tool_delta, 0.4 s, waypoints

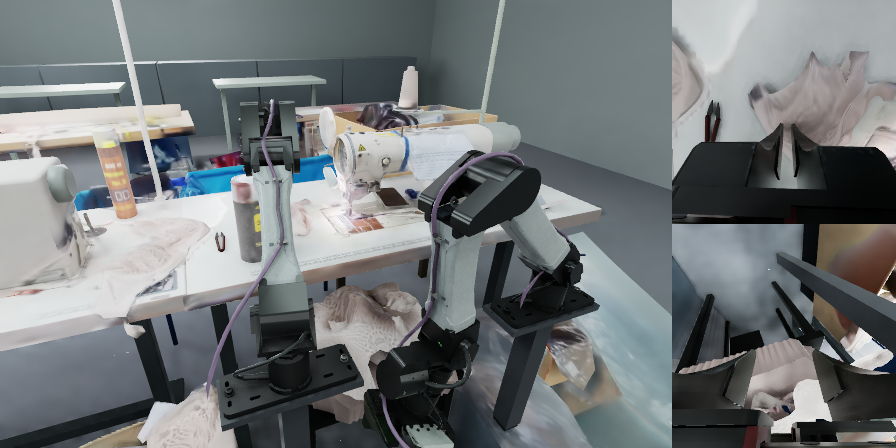R 99 658 455, -30 95 -10, -91 -32 -27, 84. L -195 423 939, -33 86 39, 78 2 62, 12. Camera 480, 0 46 89, 100 0 0

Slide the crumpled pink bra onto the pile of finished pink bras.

R500500500500500500501 L568508473506532491573
